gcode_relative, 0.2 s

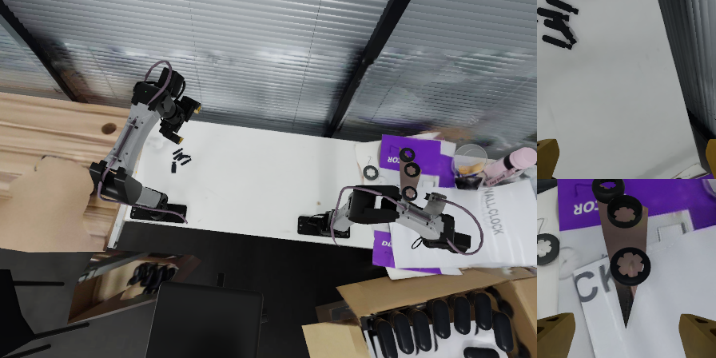R 72 -611 143, 72 -19 -67, -24 -97 1, 67. L 260 209 222, 19 -23 -95, 87 -41 27, 93. Camera -237 -35 1199, 32 -4 -95, 8 -99 7

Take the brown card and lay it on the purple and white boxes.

M2
